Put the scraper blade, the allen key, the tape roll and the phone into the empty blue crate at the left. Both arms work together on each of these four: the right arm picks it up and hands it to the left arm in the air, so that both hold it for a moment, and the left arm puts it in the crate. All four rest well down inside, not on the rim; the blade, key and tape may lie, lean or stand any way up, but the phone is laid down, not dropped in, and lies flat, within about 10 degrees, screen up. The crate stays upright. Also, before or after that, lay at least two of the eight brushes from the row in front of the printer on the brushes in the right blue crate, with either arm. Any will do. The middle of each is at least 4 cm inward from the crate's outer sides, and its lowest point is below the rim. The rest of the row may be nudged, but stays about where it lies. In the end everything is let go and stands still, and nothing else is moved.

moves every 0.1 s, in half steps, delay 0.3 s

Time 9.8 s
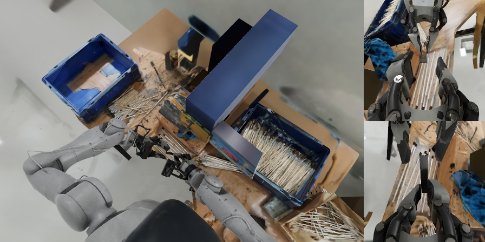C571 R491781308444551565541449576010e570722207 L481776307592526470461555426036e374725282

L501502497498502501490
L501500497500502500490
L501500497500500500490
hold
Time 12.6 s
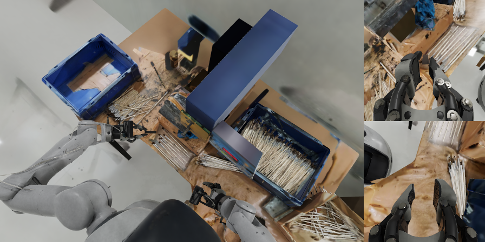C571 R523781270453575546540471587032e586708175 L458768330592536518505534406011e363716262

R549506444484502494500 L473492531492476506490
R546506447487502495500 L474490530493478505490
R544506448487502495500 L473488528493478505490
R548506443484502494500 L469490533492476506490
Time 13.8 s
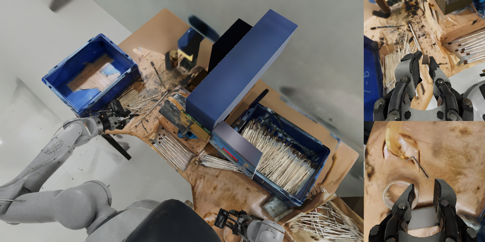C571 R551784238464591522541494591032e586701152 L441763349568553551549519415011e361712254

R509502489 L449482545488480511490
R502500496 L451480546490482510490e500498522
L450480544488484508490e501498526
Re503484505 L447476546488486508490
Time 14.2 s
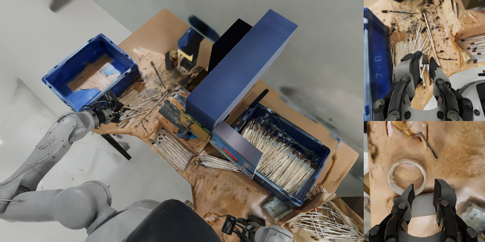C571 R558785231467593517543499590032e585699148 L433760357557561555560515422011e360710256

Re503482508 L447476546490488510490
L446478545488490508490
L441478545487492509490
L443478544487492509490
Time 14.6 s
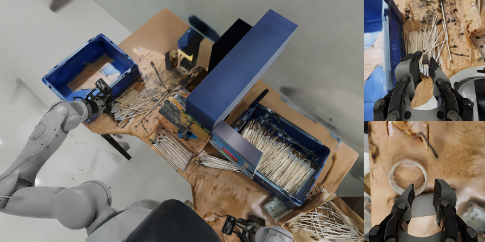C571 R558785230466593516543500590032e585698148 L423756365546570554568512427011e360708261

L445476543488492508490
L443478544487492509490e512494545
L445480543487490509490e513498547
Re503486508 L447480546488490508490
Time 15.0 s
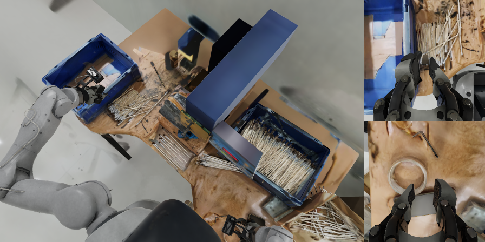C571 R558785230467593516543500590032e585697148 L413753372540577550571509430011e360704268

Re503484508 L441488545487492509490
L443494541487492509490
L445514533485492510490
L444532529484492511490e526488552
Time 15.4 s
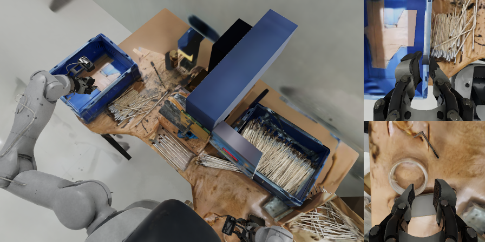C571 R557786230466593516543500590032e585696149 L402750380531585543574507433011e363702278

L448540524484492511490e527488550
L463546516488494508490
Re503486508 L473558507488496508490
Re503482508 L473564499488496508490
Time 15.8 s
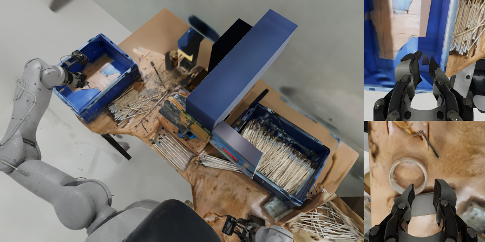C571 R558785230467593516543500590032e585695149 L391753387523591534577505436011e367697289

L476566497490498507490
L479566495490498507490
L480560492491498508490
L485538496493498507490
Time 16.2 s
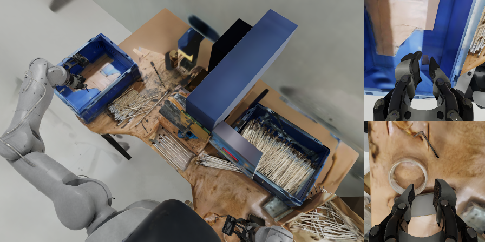C571 R558785230467593516543500590032e586693150 L384766390517595527579504438011e372694296

L487532495495498506490
Re501486509 L490530500
Re501484509 L488530496496500505490
L488524496496500505490
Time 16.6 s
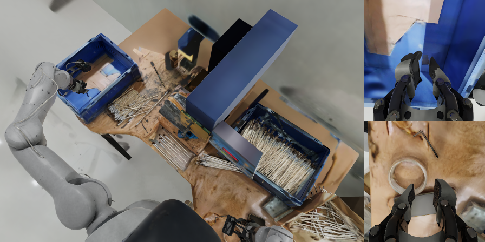C571 R558785230467593516543500590032e586692150 L382776389513597522579503439011e376691302

L492518498
L492514498497500502490
L493510500
L493510500
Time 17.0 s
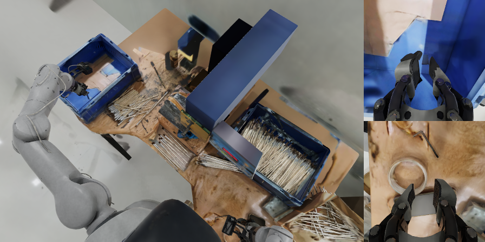C571 R558785230467593516543500590032e586691151 L381782388511597520579504439011e380689306

Re501484509 L494510499499498503490
Re502482511 L496510501
L498508504498500501490
L497504502e515496511
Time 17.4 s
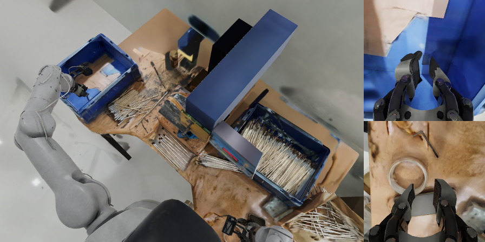C571 R558785230466593516543500590032e586690151 L380784388510598519580503440011e383689308

L496500501
hold
L502498503
hold
